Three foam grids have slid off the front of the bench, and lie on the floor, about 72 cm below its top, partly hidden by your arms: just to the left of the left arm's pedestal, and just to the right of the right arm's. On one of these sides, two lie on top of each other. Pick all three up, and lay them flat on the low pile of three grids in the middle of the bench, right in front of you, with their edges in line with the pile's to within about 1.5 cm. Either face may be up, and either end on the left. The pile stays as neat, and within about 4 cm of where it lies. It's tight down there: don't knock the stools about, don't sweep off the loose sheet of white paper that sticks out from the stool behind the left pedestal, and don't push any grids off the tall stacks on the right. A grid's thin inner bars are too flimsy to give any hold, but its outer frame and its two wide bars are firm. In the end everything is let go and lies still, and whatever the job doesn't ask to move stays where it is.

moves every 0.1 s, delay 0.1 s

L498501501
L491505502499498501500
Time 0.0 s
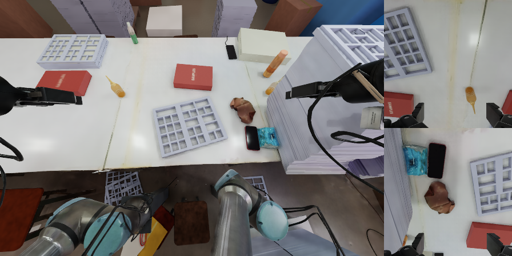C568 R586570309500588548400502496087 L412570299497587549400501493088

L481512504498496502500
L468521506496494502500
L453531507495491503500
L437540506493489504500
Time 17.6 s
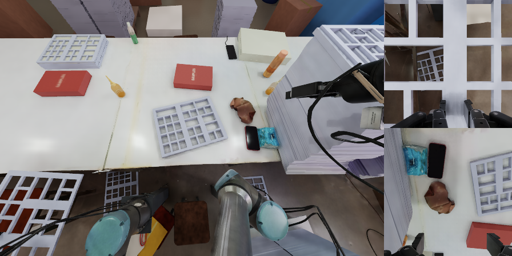C568 R586570309500588548400502496087 L308651193501600500494500400028

L519451549500509501490
L521452552500509501490
L523452555500510500490
L525448561500511500490
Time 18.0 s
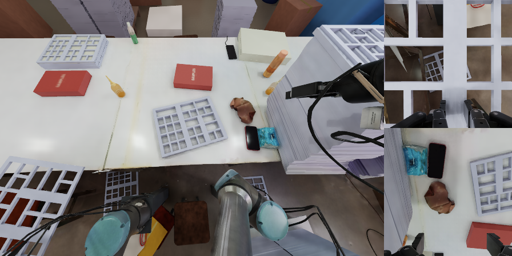C568 R586570309500588548400502496087 L313638206500600500486500401028

L528444566500512500490
L522456552500509500490
L523455554500509501490
L524453556500510501490
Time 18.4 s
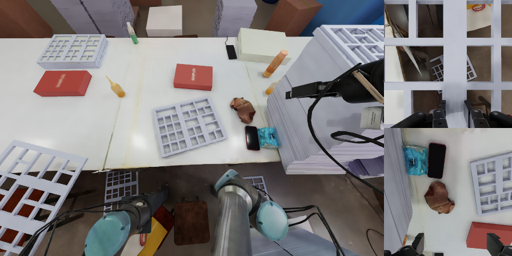C568 R586570309500588548400502496087 L319626220500600500477500403028

L527449562500511501490
L529444567500512500490
L523456552500509500490
L525455553500510500490
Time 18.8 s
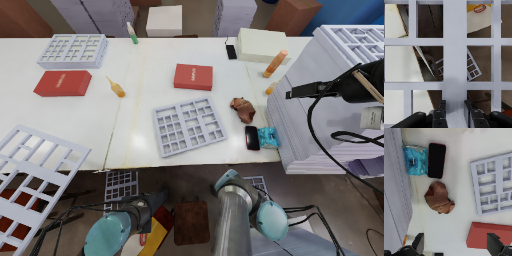C568 R586570309500588548400502496087 L325614234500600500469500405028

L527454554500510500490
L532450560500512500490
L536447565500513500490
L529458551500511500490
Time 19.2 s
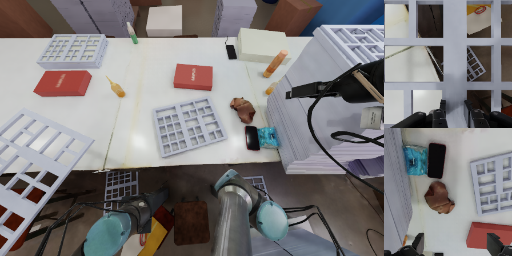C568 R586570309500588548400502496087 L331604248500600500461500408028

L531457552500511501490
L532456554500511501490
L535451559500512501490
L538448564500513500490
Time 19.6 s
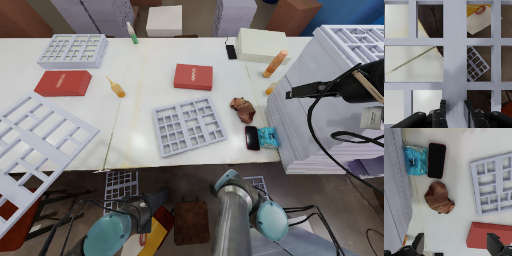C568 R586570309500588548400502496087 L339593261500600500452500412028

L530459550500511500490
L531458552500511500490
L532457554500512500490
L533456555500512500490
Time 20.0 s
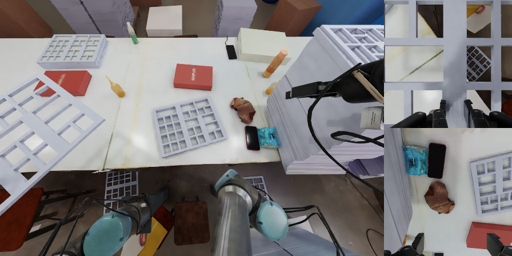C568 R586570309500588548400502496087 L347582275500600500444500417028

L533455555500512500490
L528463546500510500490
L523470537500508500490
L516480524501505500490
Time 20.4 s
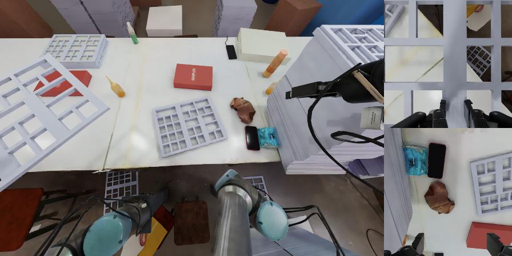C568 R586570309500588548400502496087 L354572287500600499436500423028

L510488515
L505493508
L503496504
L501498502
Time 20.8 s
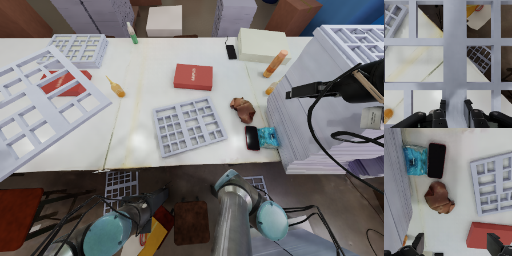C568 R586570309500588548400502496087 L357568292500600500434500425028

hold
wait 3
L503504506
L511515524499503500490
L525532551499506500490
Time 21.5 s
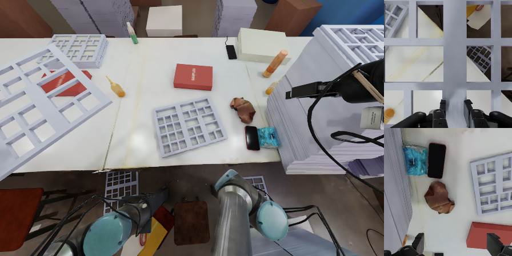C568 R586570309500588548400502496087 L357568293500600500433500426028

L546553581499509499490
L572574607499513499490
L563564590499511499490
L589579600499513499490
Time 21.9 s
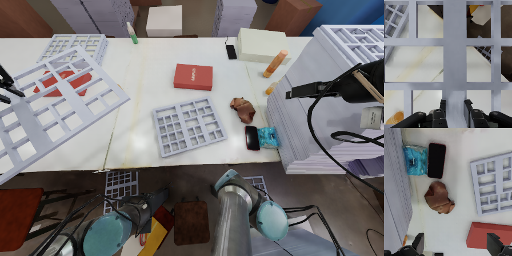C568 R586570309500588548400502496087 L367579310501600500428500430028

L570560572499510500490
L599579582498513500490
L579562560499510500490
L612583568498513500490
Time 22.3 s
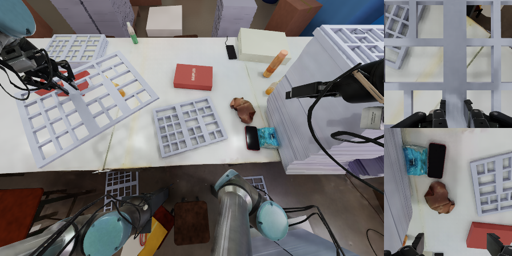C568 R586570309500588548400502496087 L386595331501600499422500438028

L589565549499510500490
L623585551498514500490
L597566536499511500490
L628586533498514500490
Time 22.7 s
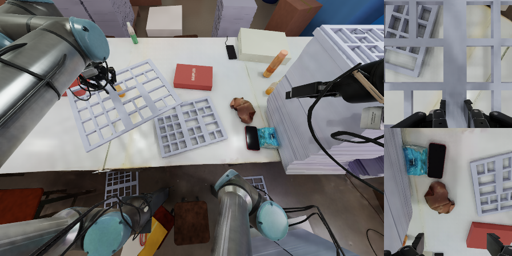C568 R586570309500588548400502496087 L410613345501600497416499446028

L599566521499510500490
L625583514499513500490
L596563507499509500490
L616577498499512500490
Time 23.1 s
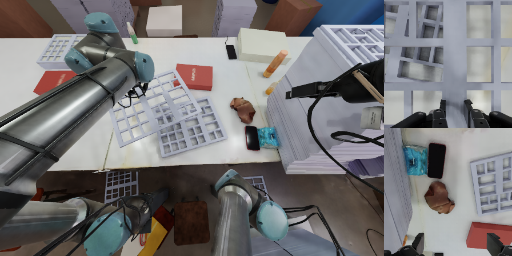C568 R586570309500588548400502496087 L437631351501600496411499455028

L588558495499509500490
L601567486499510501490
L603569478499511501490
L582556480499509501490
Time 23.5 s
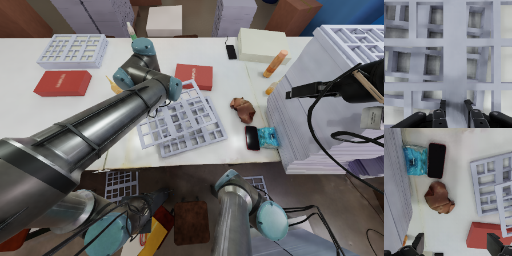C568 R586570309500588548400502496087 L462647351500600495407498463028

L575552477499508501490
L556540480499506500490
L539528485499504500490
L524517490
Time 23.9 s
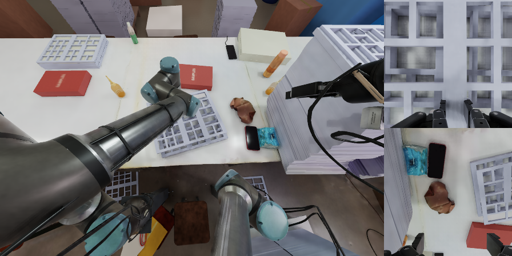C568 R586570309500588548400502496087 L481659346499600495405498469028

L513510495
L506505497
L502503499
L501502499
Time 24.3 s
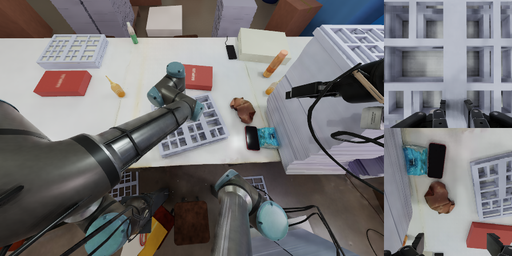C568 R586570309500588548400502496087 L485662344499600494404498471028

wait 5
L499502500
L498504500
L498506499
L498506499
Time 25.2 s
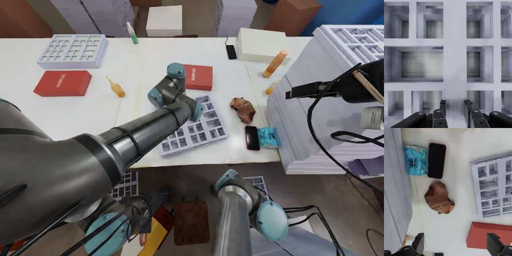C568 R586570309500588548400502496087 L485663344499600494404497471028

L498506499
L498506500
L498507500
L498507500
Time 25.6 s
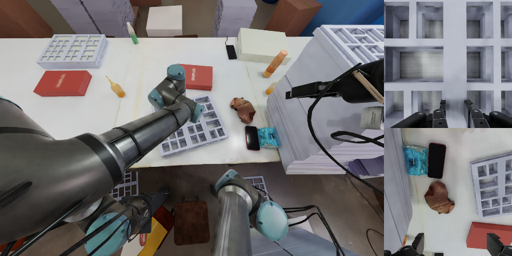C568 R586570309500588548400502496087 L485665343499600494404497471028

L498506500
L498505500
L498505500
L499504500
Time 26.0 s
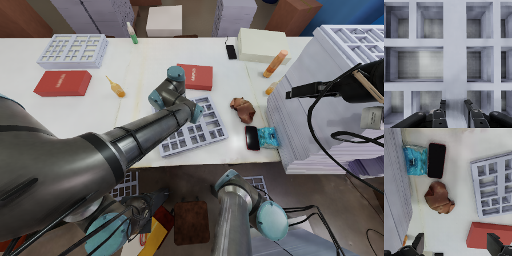C568 R586570309500588548400502496087 L485666343499600494404497471028

L499504500
L499504500
L499504500
L499504500
